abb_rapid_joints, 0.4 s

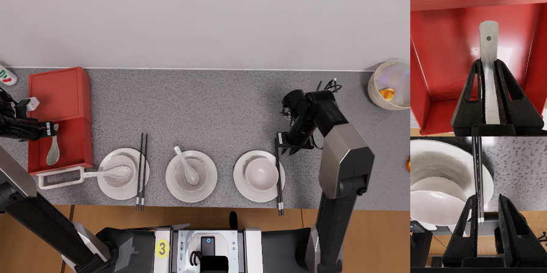R joints 10 127 -112 84 4 13, 321 -262 98, -29 1 -96, -6 -100 1, 20. L joints 32 127 -110 62 -12 21, 375 522 97, 19 -8 -98, 17 -98 11, 14. Camera 151 11 843, 28 0 -96, 1 -100 1
T_ROB_R: MoveAbsJ [10.0,127.3,-111.9,84.1,3.8,13.2], vmax, fine, tool0;
T_ROB_R: g_MoveTo 19.9;
T_ROB_L: MoveAbsJ [31.6,127.1,-110.3,61.7,-12.3,21.3], vmax, fine, tool0;
T_ROB_L: g_MoveTo 14.3;

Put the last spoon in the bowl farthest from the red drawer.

T_ROB_R: MoveAbsJ [-0.4,127.5,-114.4,68.1,-0.6,20.3], vmax, fine, tool0;
T_ROB_R: g_MoveTo 19.3;
T_ROB_L: MoveAbsJ [32.0,127.0,-115.1,66.0,-12.5,21.6], vmax, fine, tool0;
T_ROB_L: g_MoveTo 0.0;
